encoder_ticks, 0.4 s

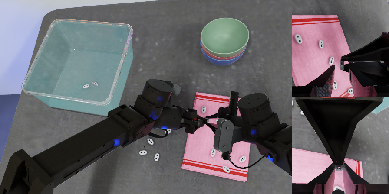R joints 33 85 46 -1 -17 -54, 318 -48 113, 45 64 -62, 87 -14 48, 11. L joints -36 96 64 -12 27 -25, 314 -23 121, 22 -75 -63, -45 -65 61, 19. Camera 2 -7 844, 47 17 -87, 7 -99 -15
2418,3016,2570,2041,1860,1439,11,1641,3144,2772,1917,2357,1759,19

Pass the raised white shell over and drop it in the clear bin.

2418,3016,2570,2041,1860,1439,0,1637,3150,2774,1922,2354,1756,0
